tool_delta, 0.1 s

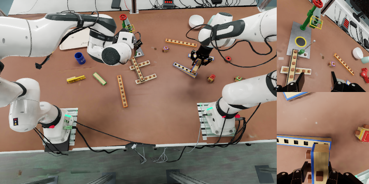R 388 905 583, -13 96 -24, 84 -2 -54, 43. L -23 730 590, 25 68 69, 76 -58 30, 57. Camera 1030, -1 92 39, 100 1 0

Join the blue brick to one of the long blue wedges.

R510508525495501506459 L524453492506501495501
